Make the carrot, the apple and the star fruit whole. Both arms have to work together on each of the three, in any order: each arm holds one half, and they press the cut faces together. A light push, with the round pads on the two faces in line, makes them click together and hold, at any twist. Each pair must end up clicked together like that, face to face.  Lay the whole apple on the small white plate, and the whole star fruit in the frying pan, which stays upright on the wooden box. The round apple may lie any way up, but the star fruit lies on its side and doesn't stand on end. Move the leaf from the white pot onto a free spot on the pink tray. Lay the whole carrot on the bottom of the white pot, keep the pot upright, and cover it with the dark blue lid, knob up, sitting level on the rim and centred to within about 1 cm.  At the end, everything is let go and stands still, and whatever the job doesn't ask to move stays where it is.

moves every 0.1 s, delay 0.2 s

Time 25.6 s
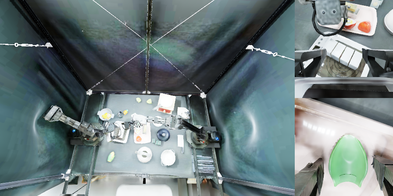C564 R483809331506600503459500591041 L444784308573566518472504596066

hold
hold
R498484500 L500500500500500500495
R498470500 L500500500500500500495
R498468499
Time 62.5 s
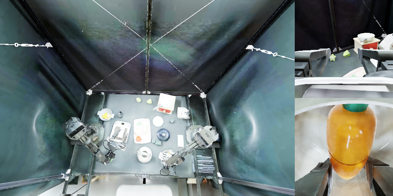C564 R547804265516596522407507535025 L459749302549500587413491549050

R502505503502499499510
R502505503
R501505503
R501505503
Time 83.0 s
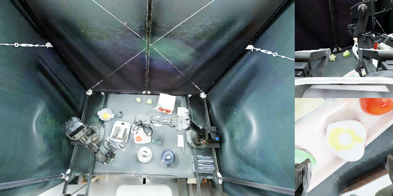C564 R481790314499599486442488419063 L459749302549500587413491549050

R495505502
R495504502500499501500
R494504503
R495502503
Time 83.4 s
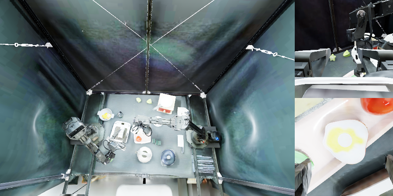C564 R480794314499599486443488419063 L459749302549500587413491549050

R496498504
R496496503
R497496503
R496496503
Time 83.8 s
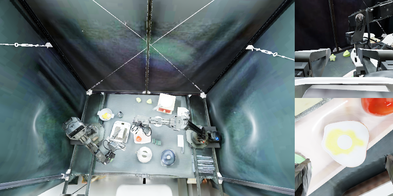C564 R479796315499599485443488418063 L459749302549500587413491549050

R497496502
R497497503
R497496502
R497496502
R497496502
R497496503
R497496503
R497496502
R498496503
R498496502
R495505502501499503500
R494513501502498505500
R496513501502498503500
R498513500
R499513498
R499512498
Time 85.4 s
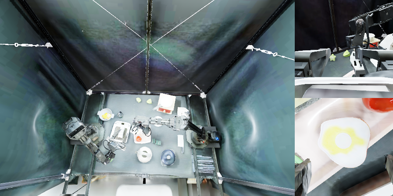C564 R477799315496599486445486418063 L459749302549500587413491549050

R500511497
R500509497
R500508496
R500506497
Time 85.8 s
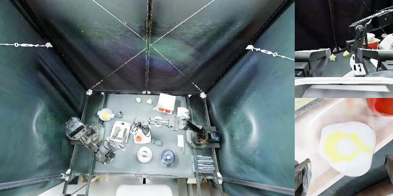C564 R477803315496599486445486418063 L459749302549500587413491549050

R500506495
R500507495
R500507495
R500504496
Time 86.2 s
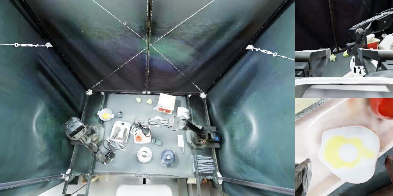C564 R477805315496599486445486418063 L459749302549500587413491549050

R501502497
R501501497
R500499498
R500499497
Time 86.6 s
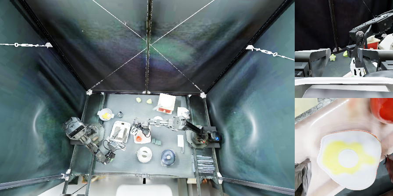C564 R477807315496599486445486418063 L459749302549500587413491549050

R500499497
R500499497
R500499496
R500499498
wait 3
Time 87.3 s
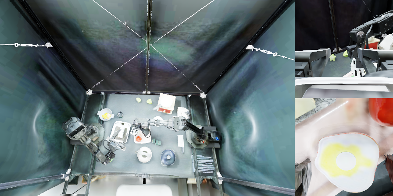C564 R477807314496599487445487417063 L459749302549500587413491549050

hold
R499498499
R499498499
hold
R499498499
hold
R499498500
R500498501
R501498502
R500497502500500501494
R500497501500500501494
R500497501500501501488
R499496501500501501488
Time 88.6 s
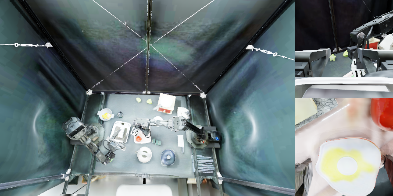C564 R478808314497599487446487417060 L459749302549500587413491549050

R499495501500501501488
R499494502500501501488
R499494502500500501494
R499495502500500501494
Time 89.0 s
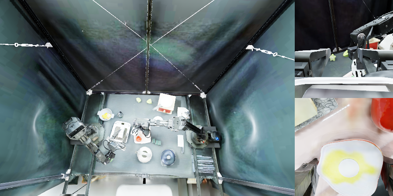C564 R478809314496599487446487417049 L459749302549500587413491549050

R499495502500501501494
R499494502500501501504
R499494502
R499494502
R499494502
R499495502
R500495502
R499496501
R498494501
R499495502
R499495502
R499494502
R499494502
R499495502
R499494502
R499495502
R499494502
R499494501
R499495502
R499495502
R499480501 L501508490497503502505
R498465501 L502517480494507504505
R497463501 L503518478493508504500
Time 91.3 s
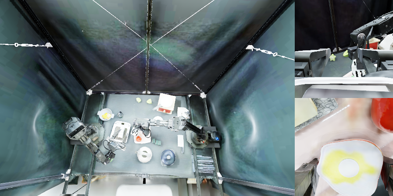C564 R478809314497599487446487417049 L459749302549500587413491549050

R492461493496502505500 L502518473492510504505
R490462484493504507500 L501520472492510504505
R488461481492505508500 L501520471492510504500
R487465474489505508500 L498523468491510505505
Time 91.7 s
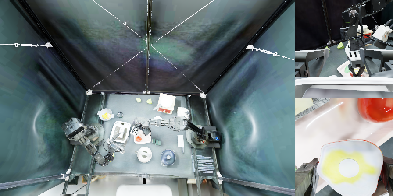C564 R478799312496599484446484418049 L460755296556510582418491557057

R484466468487505509500 L497525465490511505505
R486472472489504508500 L497520470491509504500
R485471470488505508500 L497521470491509504500
R485471469486506508500 L497523470491509505500
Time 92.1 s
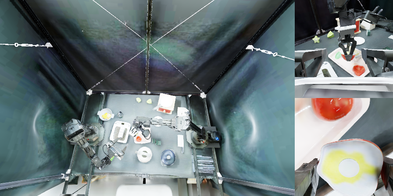C564 R475790303488595472443470424049 L459763286564521573426493567063

R487474474488506508500 L497520474492508504500
R489476476489505507500 L501514485495506503500
R491479479490505505500 L505509495497503501500
R492481480490504504500 L507507501
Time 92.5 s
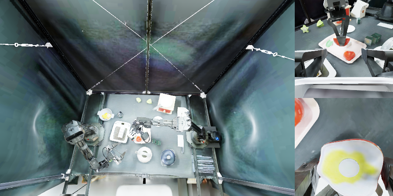C564 R471784295480590461442457431049 L458770279569530566432495573063

R493483482492504503500 L507506503499501500500
R495486487493504503500 L505505504
R495489488495503503500 L503503502
R495491489496502502500 L501502501
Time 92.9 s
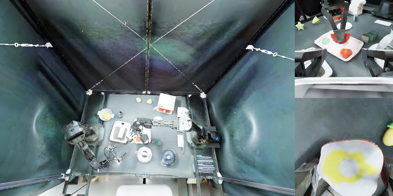C564 R468779288474584452441447439049 L460772277570533563434497575063

R495494489496502502500 L500502501
R495495490496502502500
R495496490496502502500
R496498490496502501500
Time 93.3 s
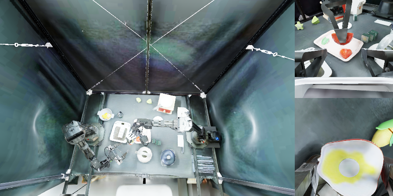C564 R467777286471581450441443442049 L461773278570533563434497575063

R497497492
R498498495
R499500498
R499499497
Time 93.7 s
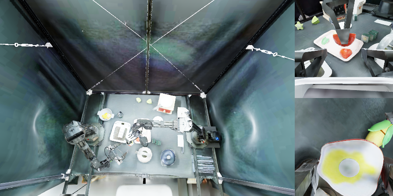C564 R466777283470580448442441444049 L461773278571533562435497576063

R499499498
R499499497
R499499498
R499498498
R499498497
R499498498
R499498499
R499499498
R499499498
R499499498
R499499498
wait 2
